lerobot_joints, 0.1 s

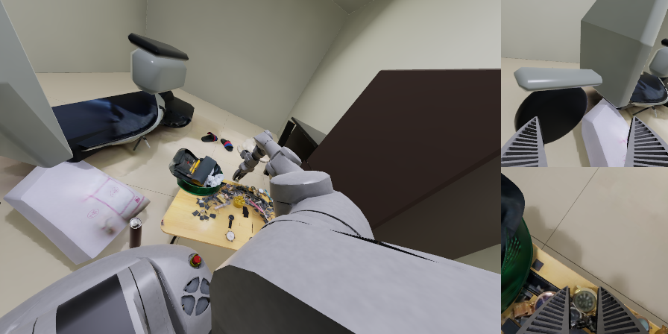R joints -5 -67 -38 -42 25 -65 49, 432 -704 52, 20 -3 -98, -22 -98 -1, 35. L joints 122 -17 -12 -166 -19 28 -14, 347 259 234, 94 -3 -34, 9 -94 32, 119. Base. Head -52 45. Camera 38 -29 653, 39 -77 -51, -66 -62 43
{"right_j1.pos": -4.7, "right_j2.pos": -67.3, "right_j3.pos": -38.5, "right_j4.pos": -42.5, "right_j5.pos": 25.5, "right_j6.pos": -64.6, "right_j7.pos": 48.8, "right_grip.pos": 29, "left_j1.pos": 121.9, "left_j2.pos": -16.9, "left_j3.pos": -12.0, "left_j4.pos": -165.8, "left_j5.pos": -19.3, "left_j6.pos": 28.0, "left_j7.pos": -13.8, "left_grip.pos": 99, "forward.pos": 0.0, "left.pos": 0.0, "turn_left.pos": 0.0, "pan.pos": -51.7, "tilt.pos": 45.4}

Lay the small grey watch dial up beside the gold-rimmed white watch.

{"right_j1.pos": -5.2, "right_j2.pos": -67.3, "right_j3.pos": -37.5, "right_j4.pos": -42.8, "right_j5.pos": 24.7, "right_j6.pos": -64.9, "right_j7.pos": 48.9, "right_grip.pos": 27, "left_j1.pos": 121.9, "left_j2.pos": -16.9, "left_j3.pos": -12.0, "left_j4.pos": -165.8, "left_j5.pos": -19.3, "left_j6.pos": 28.0, "left_j7.pos": -13.8, "left_grip.pos": 99, "forward.pos": -0.1, "left.pos": 0.0, "turn_left.pos": 0.0, "pan.pos": -51.7, "tilt.pos": 45.4}
